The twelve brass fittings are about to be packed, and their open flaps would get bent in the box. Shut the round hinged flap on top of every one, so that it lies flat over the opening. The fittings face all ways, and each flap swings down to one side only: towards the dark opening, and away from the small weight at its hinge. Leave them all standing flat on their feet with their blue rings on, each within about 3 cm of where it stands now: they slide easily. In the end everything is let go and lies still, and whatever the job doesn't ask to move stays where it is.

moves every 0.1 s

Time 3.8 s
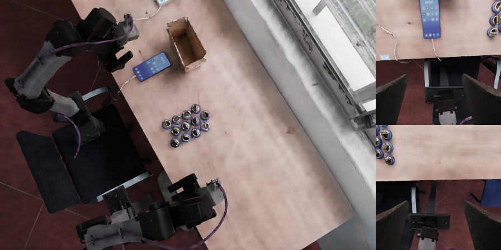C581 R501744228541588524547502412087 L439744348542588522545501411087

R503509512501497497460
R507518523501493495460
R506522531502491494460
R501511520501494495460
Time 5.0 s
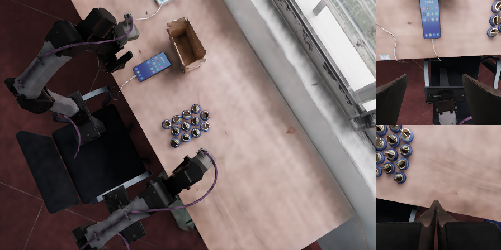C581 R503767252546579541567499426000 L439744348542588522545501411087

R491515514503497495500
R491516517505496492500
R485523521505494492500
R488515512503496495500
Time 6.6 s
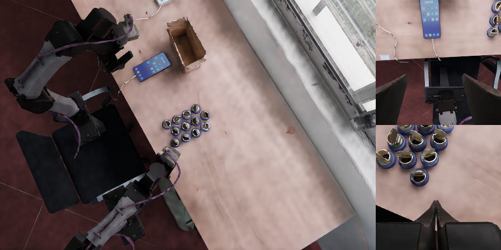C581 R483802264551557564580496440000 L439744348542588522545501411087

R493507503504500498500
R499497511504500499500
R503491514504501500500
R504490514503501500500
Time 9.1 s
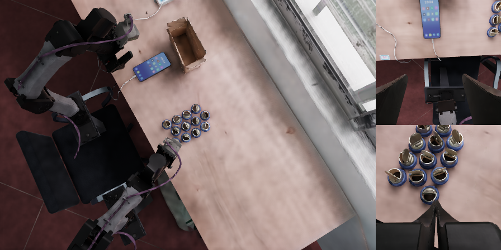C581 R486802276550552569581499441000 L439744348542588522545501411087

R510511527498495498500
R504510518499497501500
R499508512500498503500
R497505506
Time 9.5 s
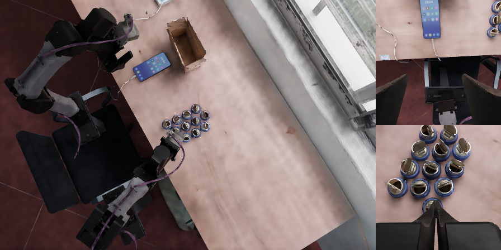C581 R488805282549553569582499443000 L439744347542588522545501411087

R497503504
R497510501497498502500
R497517500495498502500
R496511497495497501500
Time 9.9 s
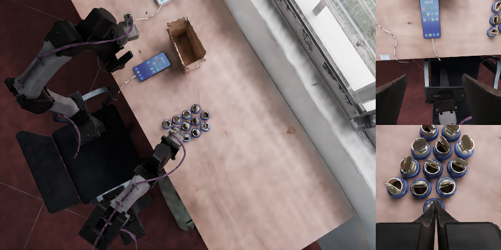C581 R488807283548555568582499443000 L439744347542588522545501411087

R494501494496498501500
R493501491496498501500
R492504490495498502500
R492518489492498504500
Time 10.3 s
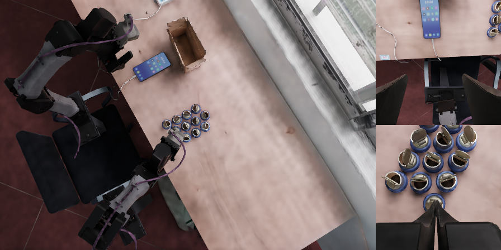C581 R486809281546559566583499444000 L439744347542588522545501411087

R492529489490498505500
R494501492497498501500
R495470493504498496500
R511466496506501494500
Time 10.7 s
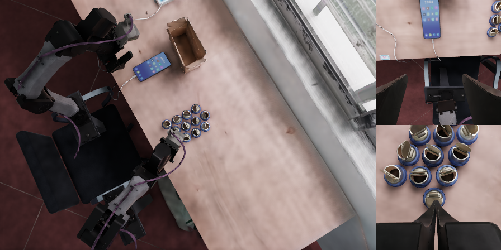C581 R485809279545562564583499444000 L439744347542588522545501411087

R528475501506504493500
R537496499502507497500
R533503497500506498500
R524505503500503499500
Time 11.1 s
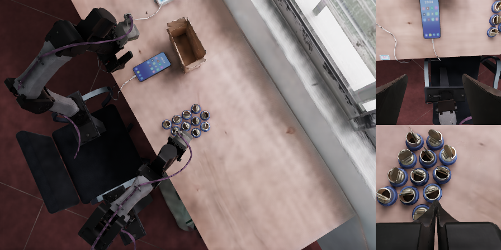C581 R495802281553554565579498438000 L439744347542588522545501411087

R518505510
R515505512500500499500
R513505509
R509504504
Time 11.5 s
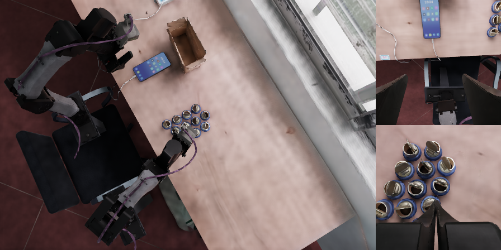C581 R500803286554553566578498438000 L439744347542588522545501411087

R503505502
R499504502500499500500
R497505503500498501500
R496506503
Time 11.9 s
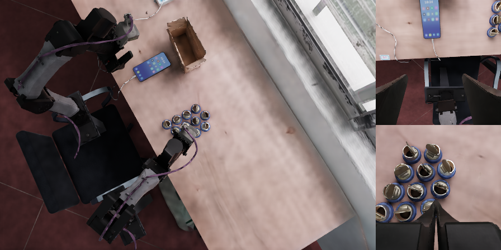C581 R501804287554552566578498438000 L439744347542588522545501411087

R494507505500498502500
R493506507500498503500
R495505504
R496503502
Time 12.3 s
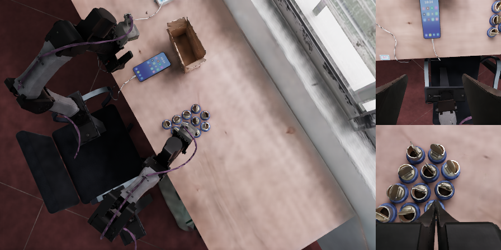C581 R500804289553553567579499438000 L439744347542588522545501411087

R497504500
R497504499
R497504499
R497504499
R497504499
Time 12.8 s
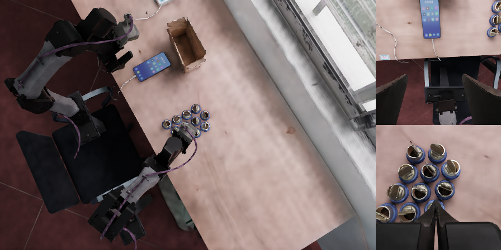C581 R500805288553553567579500438000 L439744347542588522545501411087

R498503499
R498503500
R498502500
R499502500
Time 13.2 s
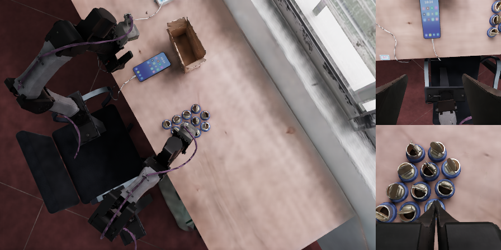C581 R499805288552554566579500438000 L439744347542588522545501411087

hold
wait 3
R497509498499501503500
R495518496498502506500
R496509495496500502500
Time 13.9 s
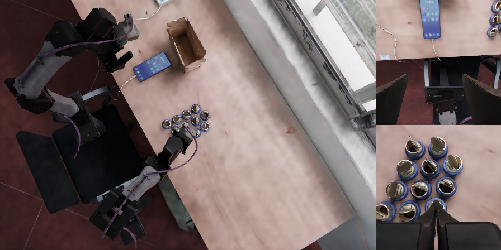C581 R499808288551556565578501438000 L439744347542588522545501411087

R497497493496497497500
R496507490491495497500
R495517488488493498500
R495520489489494498500
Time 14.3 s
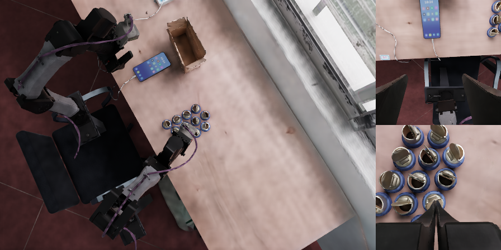C581 R497811286548561562580497441000 L439744347542588522545501411087

R497521491490495499500
R498493494497497496500
R498465495503498493500
R484464501507497495500
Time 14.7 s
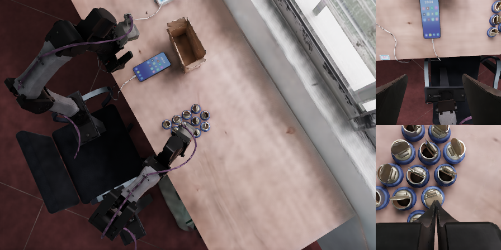C581 R496808285548561563582494443000 L439744347542588522545501411087

R474468510512495496500
R475489506507496499500
R478510503502498503500
R484515505501498503500
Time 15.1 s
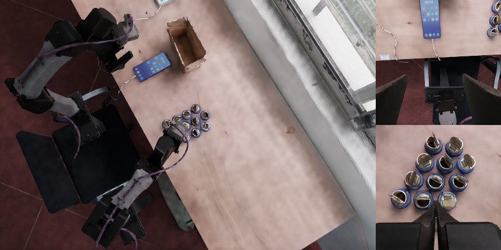C581 R490803290546554571585496448000 L439744347542588522545501411087

R485519506500498503500
R486524503497499504500
R490519498497500503500
R498505505501500501500
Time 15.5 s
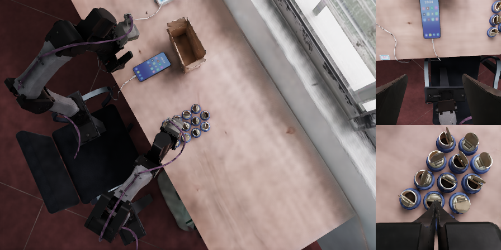C581 R486807293542556571587499450000 L439744347542588522545501411087

R504493512504501499500
R504494511503501499500
R503492509503501499500
R503493505503501499500
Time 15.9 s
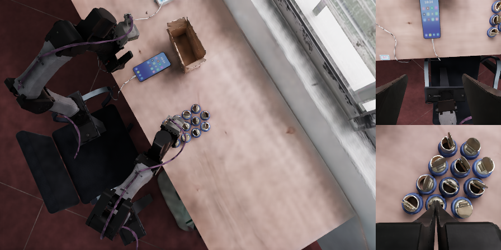C581 R487807295542555572587500450000 L439744347542588522545501411087

R503495503
R503495503
R503496502
R502497501
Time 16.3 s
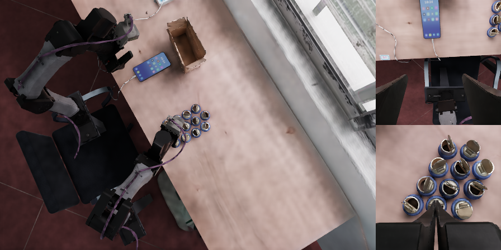C581 R487806295542554573587500450000 L439744347542588522545501411087

R502498501
R502498500
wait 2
R502499501500500498500
R504500502500499496500
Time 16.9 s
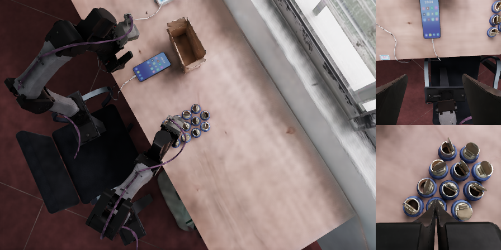C581 R487805296543553574587500450000 L439744347542588522545501411087

R502508502498499499500
R500517499496500502500
R497510496497501503500
R496498494498501503500
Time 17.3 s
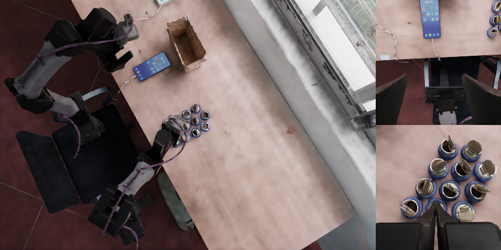C581 R487808296542555572586500450000 L439744347542588522545501411087

R494499491497502504500
R493502489497502505500
R493515490495502506500
R493527490492501506500
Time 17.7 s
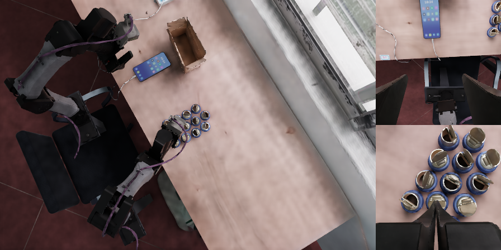C581 R486810294540560570586503448000 L439744347542588522545501411087

R495500492498501502500
R496471493504501498500
R489461486497498500500
R484459481490496502500
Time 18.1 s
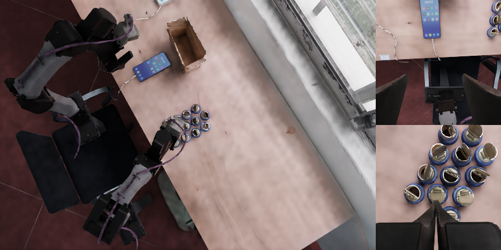C581 R483805290538565566585503448000 L439744347542588522545501411087

R482473481485495505500
R482482484484494505500
R483497483483494506500
R484508484482494507500
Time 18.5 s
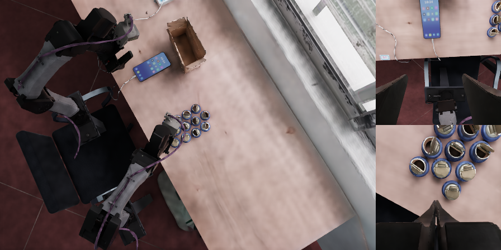C581 R477802284529580553587501451000 L439744347542588522545501411087

R484509482481494508500
R481509478478494509500
R484503482483494506500
R489499490489495504500
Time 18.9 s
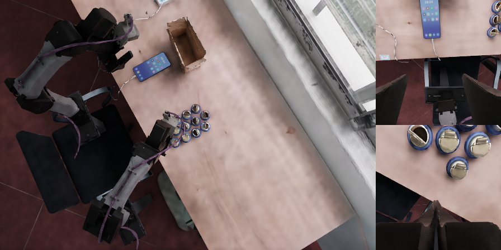C581 R471804277516593533589500455000 L439744347542588522545501411087

R499500508495495501500
R506502525499496499500
R509503535502495498500
R507502528502496498500
